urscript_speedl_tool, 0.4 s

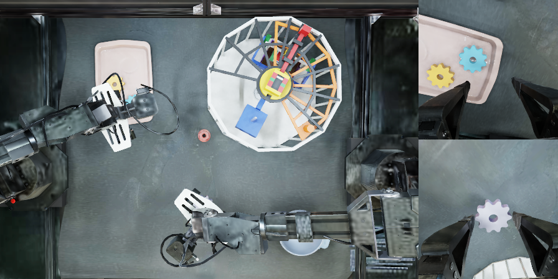R -7 819 -192, -10 99 -7, -76 -3 65, 52. L -208 828 32, 12 99 6, 33 1 -95, 60. Camera 897, 1 100 -3, 100 -1 0

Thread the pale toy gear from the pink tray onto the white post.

speedl(in_tool([-0.044, 0.019, -0.103, 0.01, -0.01, -0.04]), a=5) # right
rq_move(90) # right
speedl(in_tool([-0.002, -0.098, -0.002, 0.02, 0.01, -0.10]), a=5) # left
rq_move(7) # left
